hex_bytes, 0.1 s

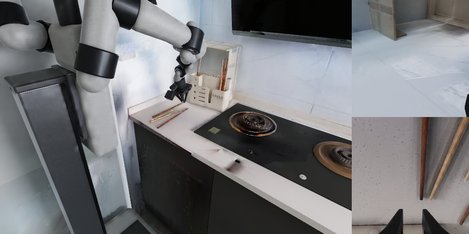R 37 475 1017, 17 97 18, -78 2 62, 15. L -114 55 1042, 54 61 58, -43 79 -43, 89. Camera 557, 0 49 87, 100 1 0

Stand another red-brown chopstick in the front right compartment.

7FF7F2851815816813D3480080080080080080002B
